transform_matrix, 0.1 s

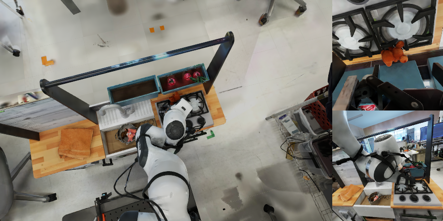R 704 -297 242, 48 -13 -87, 22 97 -2, 88. Camera 451 -199 1232, 24 -6 -97, -25 -97 0
matrix: -0.848 0.223 0.480 0.704 0.183 0.974 -0.130 -0.297 -0.497 -0.023 -0.867 0.242; gripper: 0.088

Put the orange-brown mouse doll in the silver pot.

matrix: -0.839 0.216 0.500 0.716 0.168 0.976 -0.139 -0.311 -0.518 -0.032 -0.855 0.233
